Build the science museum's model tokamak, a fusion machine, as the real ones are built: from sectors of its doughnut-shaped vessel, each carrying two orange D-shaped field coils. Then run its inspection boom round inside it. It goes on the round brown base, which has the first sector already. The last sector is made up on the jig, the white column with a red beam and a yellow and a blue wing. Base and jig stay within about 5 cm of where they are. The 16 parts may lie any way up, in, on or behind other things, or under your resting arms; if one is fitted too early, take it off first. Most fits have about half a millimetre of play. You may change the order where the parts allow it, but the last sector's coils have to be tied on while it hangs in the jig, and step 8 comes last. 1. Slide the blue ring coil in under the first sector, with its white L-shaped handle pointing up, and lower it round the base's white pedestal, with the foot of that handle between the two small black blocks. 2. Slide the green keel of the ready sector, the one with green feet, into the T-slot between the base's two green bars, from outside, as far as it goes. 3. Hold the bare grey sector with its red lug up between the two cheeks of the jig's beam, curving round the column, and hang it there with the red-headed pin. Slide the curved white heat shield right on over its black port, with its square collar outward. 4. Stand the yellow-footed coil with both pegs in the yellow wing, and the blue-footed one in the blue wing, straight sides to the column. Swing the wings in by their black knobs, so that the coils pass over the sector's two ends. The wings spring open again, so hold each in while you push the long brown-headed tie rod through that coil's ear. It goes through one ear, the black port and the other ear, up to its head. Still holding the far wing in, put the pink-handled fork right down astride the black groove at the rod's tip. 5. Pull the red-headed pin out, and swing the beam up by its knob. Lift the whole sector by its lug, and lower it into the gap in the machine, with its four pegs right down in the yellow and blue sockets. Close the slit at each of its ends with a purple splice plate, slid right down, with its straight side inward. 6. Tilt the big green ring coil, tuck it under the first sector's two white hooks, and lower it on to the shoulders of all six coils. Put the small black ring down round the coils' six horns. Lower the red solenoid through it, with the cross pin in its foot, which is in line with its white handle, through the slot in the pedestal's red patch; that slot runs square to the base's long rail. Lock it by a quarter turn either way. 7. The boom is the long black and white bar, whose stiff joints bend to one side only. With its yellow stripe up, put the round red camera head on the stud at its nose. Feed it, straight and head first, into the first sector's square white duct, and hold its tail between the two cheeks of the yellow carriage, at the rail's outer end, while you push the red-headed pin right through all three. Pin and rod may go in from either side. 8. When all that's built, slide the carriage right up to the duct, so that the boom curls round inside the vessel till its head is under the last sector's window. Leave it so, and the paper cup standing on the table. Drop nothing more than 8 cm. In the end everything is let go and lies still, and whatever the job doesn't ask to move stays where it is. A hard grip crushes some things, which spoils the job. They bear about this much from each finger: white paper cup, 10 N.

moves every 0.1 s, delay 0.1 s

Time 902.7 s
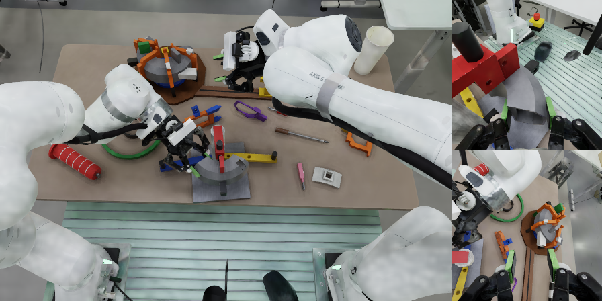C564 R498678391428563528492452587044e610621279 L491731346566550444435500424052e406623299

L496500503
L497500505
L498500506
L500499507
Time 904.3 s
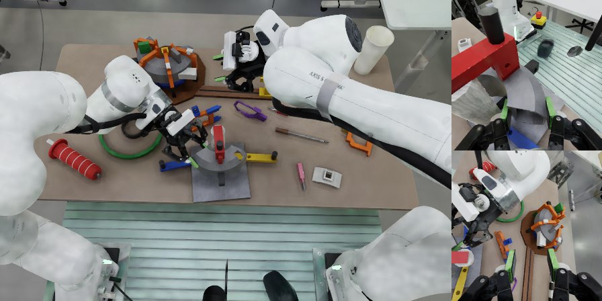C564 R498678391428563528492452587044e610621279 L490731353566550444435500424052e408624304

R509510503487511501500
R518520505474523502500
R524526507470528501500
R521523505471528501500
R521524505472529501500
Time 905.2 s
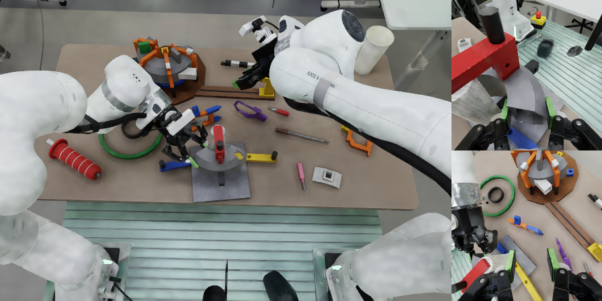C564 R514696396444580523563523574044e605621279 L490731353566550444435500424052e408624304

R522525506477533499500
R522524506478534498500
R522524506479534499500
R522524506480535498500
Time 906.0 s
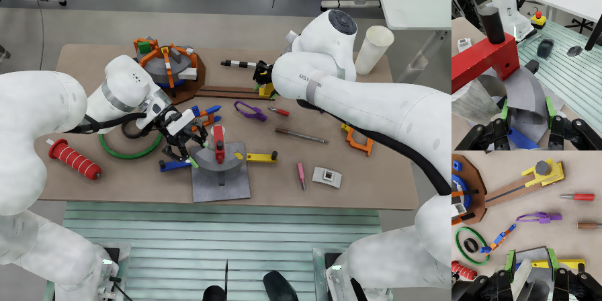C564 R533716401467593515586536463044e599621286 L490731353566550444435500424052e408624305

R522523506485538496500
R521523506487538495500
R521523507488538495500
R521523507489538494500
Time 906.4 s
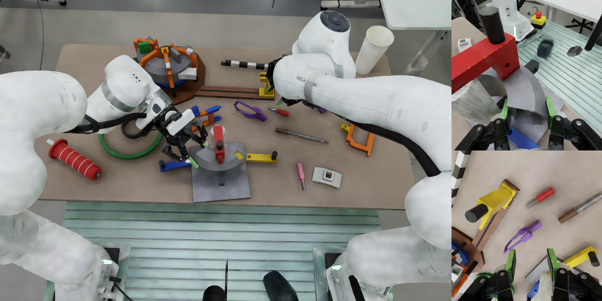C564 R542726404479597509552519417044e597622293 L490731353566550444435500424052e408624305

R521523506490539494500
R519520506492539493500
R517519505493538493500
R514515504494533493500
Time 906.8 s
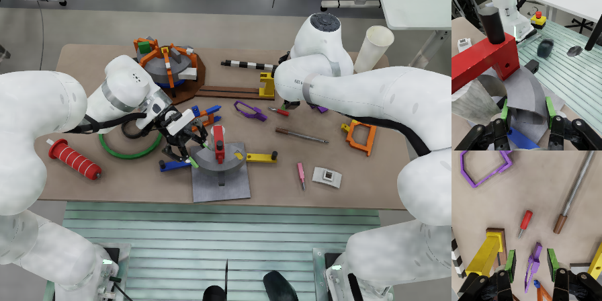C564 R551736406491600504497504400044e596623301 L490731353566550444435500424052e408624305

R512513504496527494500
R509510503498517496500
R509510502499509498500
R506505501499504499500
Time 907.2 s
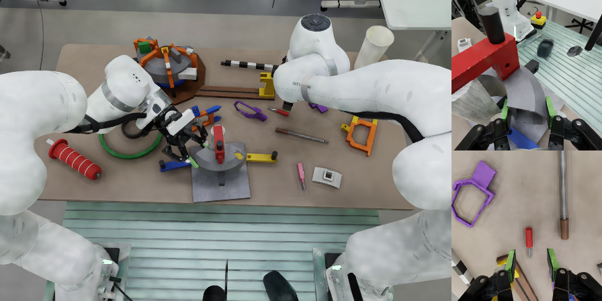C564 R555741407499600500464500407044e596624306 L490731353566550444435500424052e408624305

R503502501
hold
hold
hold
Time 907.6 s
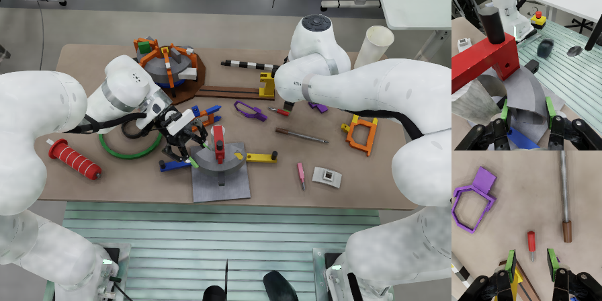C564 R556742408500600500462500407044e596625308 L490732353566550444435500424052e408624305

hold
R499512500
R499521500
R498526501501499501500
R499514501
R500508500
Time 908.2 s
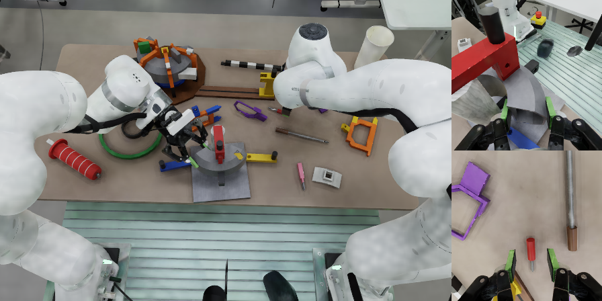C564 R556750408500600500463500407044e596626311 L490732353566550444435500424052e408624305

R500509500
R500512500
R500511501
R501507500
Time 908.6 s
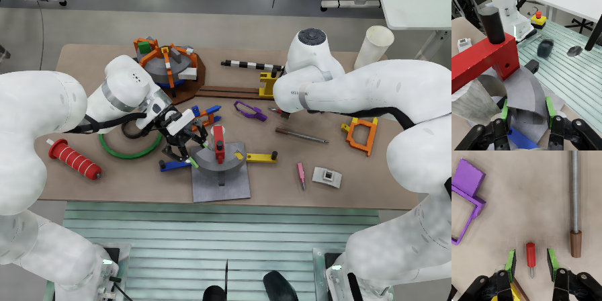C564 R556753408499600500463500407044e596627313 L490732353566550444435500424052e408624305

R500504500
R500505500
R500507501
R501509501
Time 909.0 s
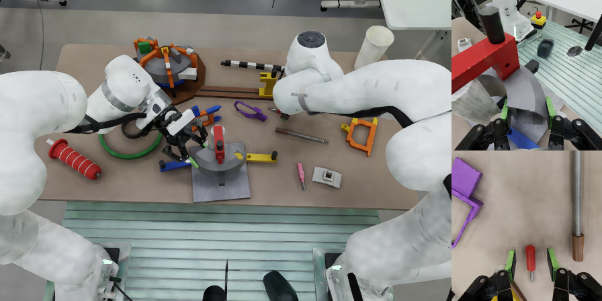C564 R556755408499600500463500407044e596627314 L490732353566550444435500424052e408624305

R500506501
hold
hold
R501499500500500500460
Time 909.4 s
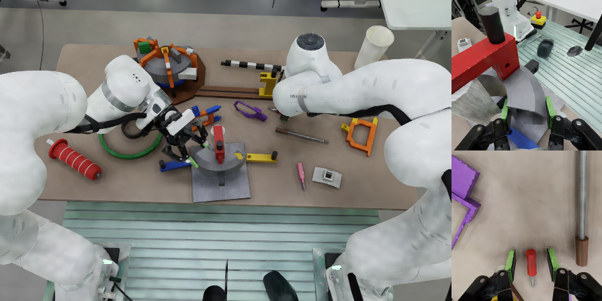C564 R556757408499600500463500407044e596628316 L490732353566550444435500424052e408624305

R501499500500500500460
R500500499500500500460
R500500499500500500467
R500500500500500500475
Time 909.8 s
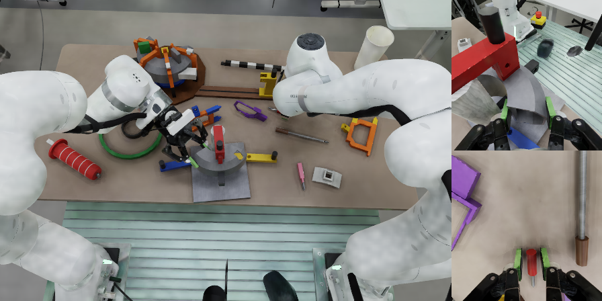C564 R556757408499600500463500407021e596628315 L490732353566550444435500424052e408624305

R500500500500500500483
R500500500500500500486
R500500500500500500486
R500500500500500500486
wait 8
R500492500
R500484500
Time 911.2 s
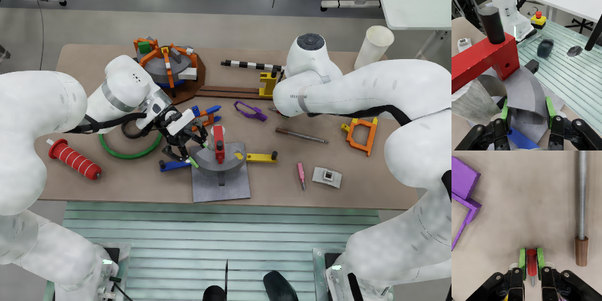C564 R556757408499600500463500407014e596627315 L490732353566550444435500424052e408624305

R498473497
R496468494499499500490
R485469477499494500490
R475472461500489500490
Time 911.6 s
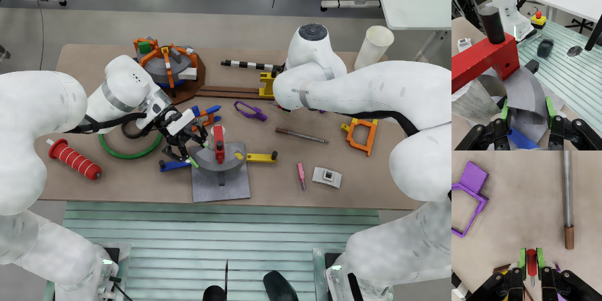C564 R555746406500600500465500406014e596625307 L490732353566550444435500424052e408624305

R467473448500488500490
R468471447500488500490
R468470449499488500490
R467471449500487500490
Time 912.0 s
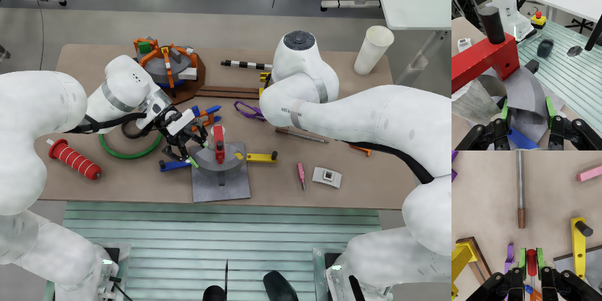C564 R542734386500600500482500402014e595622289 L490732353566550444435500424052e408624305

R468471448500487500490
R469470449500488500490
R473475457500490500490
R477480464500491500490
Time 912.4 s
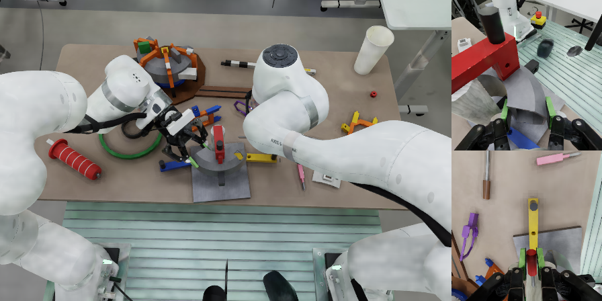C564 R528722365500600501501501400014e598622273 L490732353566550444435500424052e408624305

R485488477499494500490
R490491485499496500490
R496496495
R499499498
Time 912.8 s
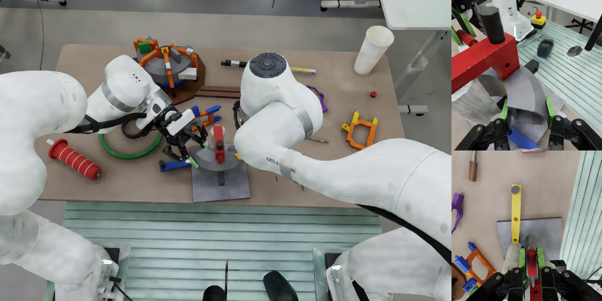C564 R522717356500600500509500400014e599623267 L490732353566550444435500424052e408624305

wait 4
R497500499
R495500499
R492500498
R491501499
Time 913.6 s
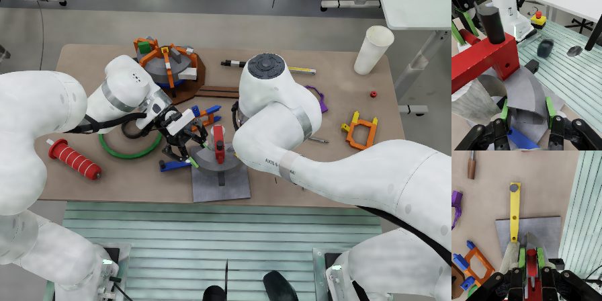C564 R521717355500600500509500400014e599623267 L490732353566550444435500424052e408624305

R492501500
R492501500
R492500500
R491500500
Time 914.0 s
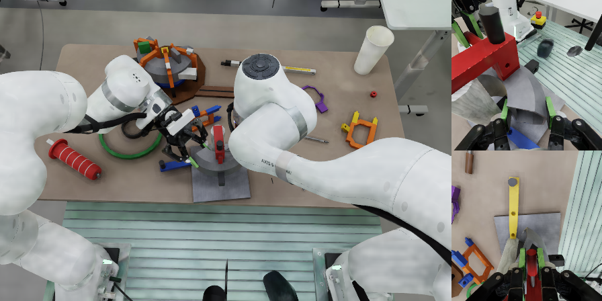C564 R519717355500600500509500400014e599623269 L490732353566550444435500424052e408624305

R491500500
R491500500
R494500500
R496500500
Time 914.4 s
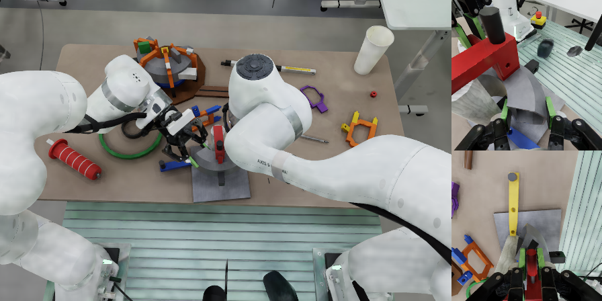C564 R516717355500600500509500400014e598622270 L490731353566550444435500424052e408624305

hold
hold
R496500500
R493500500500500501490
R492500499
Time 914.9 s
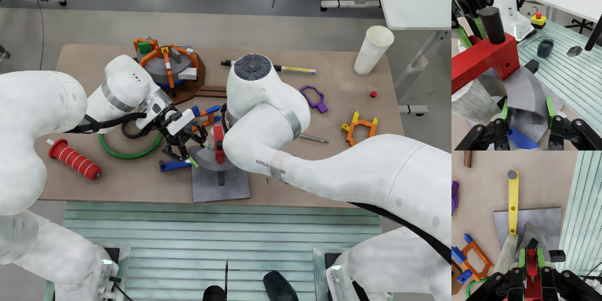C564 R515717355500600500509500400014e597622271 L490731353566550444435500424052e408624305

R492500499
R492499499
R490499499
R494499500
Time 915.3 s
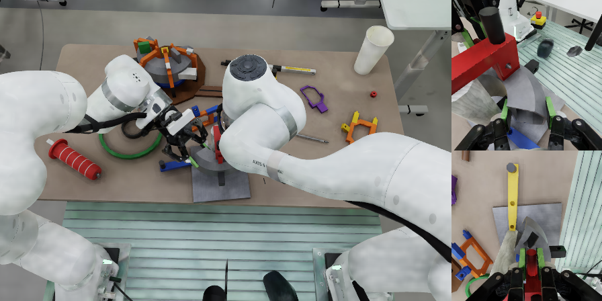C564 R512717354499600500509500400014e597622272 L490731353566550444435500424052e408624305

R498500500
hold
hold
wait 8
L500500500500500500514
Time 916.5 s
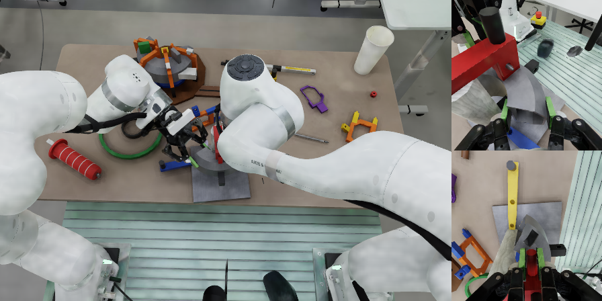C564 R512717354499600500509500400014e596622273 L490731353566550444435500424052e408624305

L500500500500500500507
L500500500500500500507
hold
L498501499
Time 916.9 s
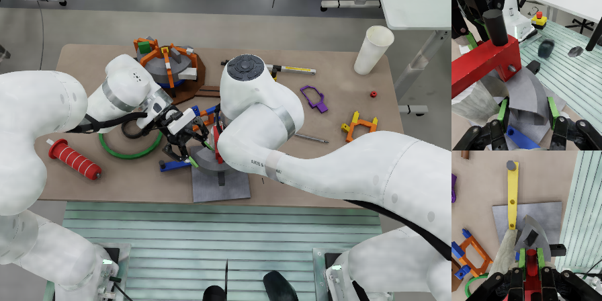C564 R511717354499600500509500400014e596622273 L491731354566550444435500424058e408624305

L498501499
hold
hold
hold
hold
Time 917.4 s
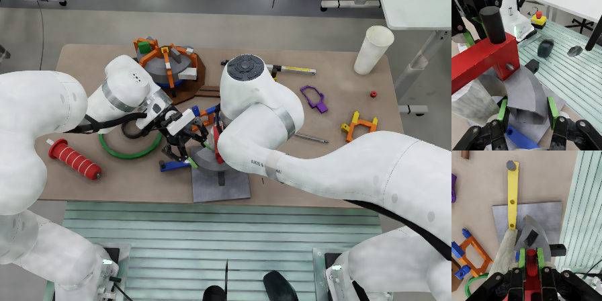C564 R511717354499600500509500400014e596622273 L490732353566550444435500424058e408624305

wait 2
R499500500500500500526
R500500500500500500526
R500500500500500500526
R503501500500500500519
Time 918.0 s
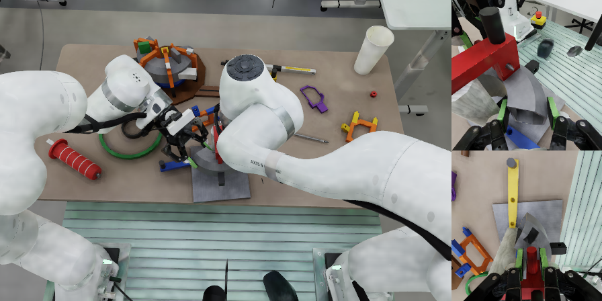C564 R511717354499600500509500400025e596622273 L490731353566550444435500424058e408624305

R503500500500500500511
R502500500
hold
hold
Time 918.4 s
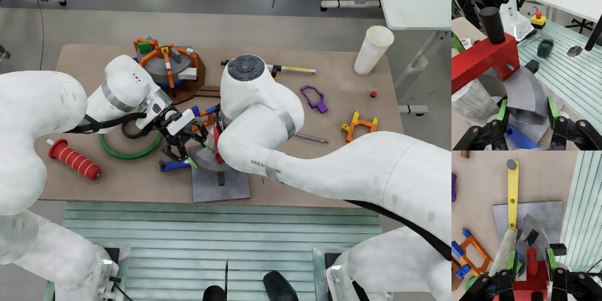C564 R511717355499600500509500400040e596622273 L490731353566550444435500424058e408624305

hold
R501491500 L493494507
R501482500 L486489513
R500469499 L478483520496495503500
R499463499 L476484522493491505500
R500476500 L484492517485481510500
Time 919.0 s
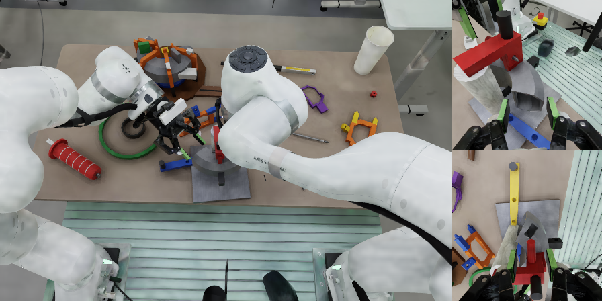C564 R511709354499600500509501400040e597622271 L484727359567550445439496421058e406624304

R501493500 L492499512478473514500
R500505501 L498504509476469514500
R498502501 L497503510475469513500
R498499501 L495502511474469511493
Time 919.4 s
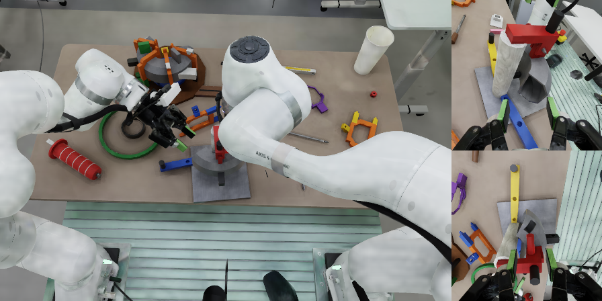C564 R512705354499600500509500400040e598622270 L480726365577548458477459412058e403623300

L496503511473470510493
L496502510473470508491
L496501510472471507500
L495502511471471506493
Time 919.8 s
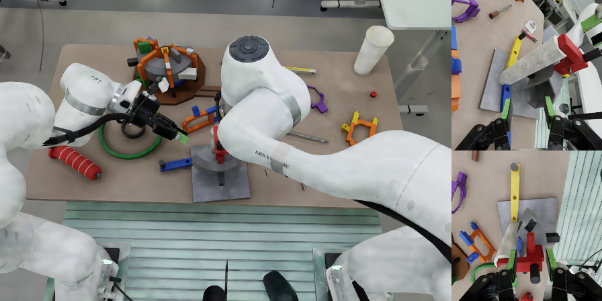C564 R511705354499600500509500400040e598622270 L477728369585546474520426436049e401623294

L496502511470471505500
L496503511470471504493
L496502510470471503500
L496502510470471501500
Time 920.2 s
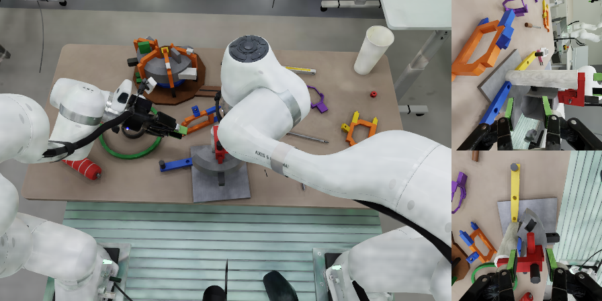C564 R511705354499600500509500400040e598622270 L475729374589544491543411488041e400622289

L495502510470472500500
L495503510469472499500
L496502511469472498500
L497502510470472497500
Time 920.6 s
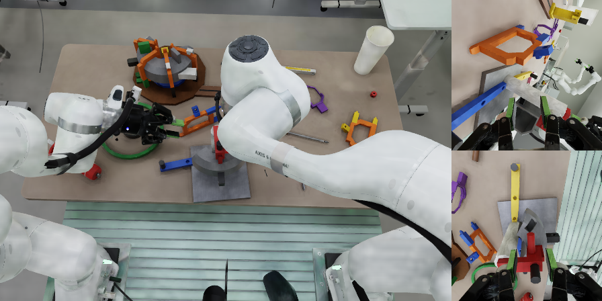C564 R511705354499600500509500400040e598622270 L472730378589544509535419546040e399623284

L496502509469472496500
L496502510469472495500
L496502510470472494500
L497503508471472493500
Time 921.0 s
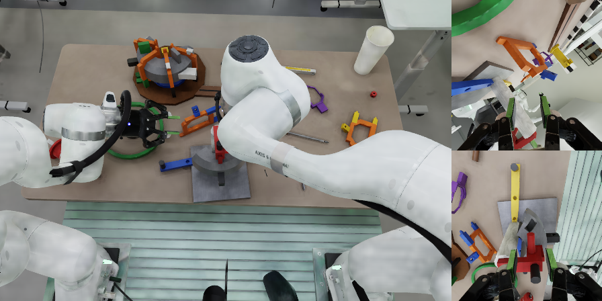C564 R511705355499600500509500400040e598622270 L470731382585546525502449586040e398623280

L497502508471472492500
L498501506475476492500
L498501505479480493500
L499501504486486495500
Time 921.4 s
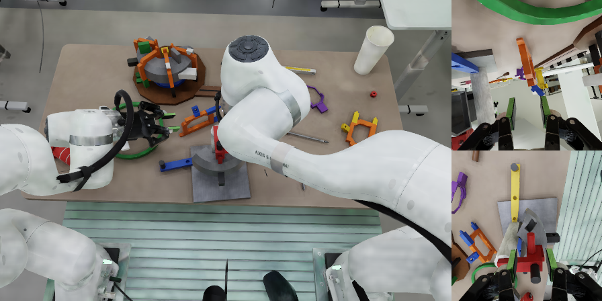C564 R511705355499600500509500400040e598622270 L468732385579549537464488593040e398623277

L498501504491491497500
L500500503496496498500
hold
hold
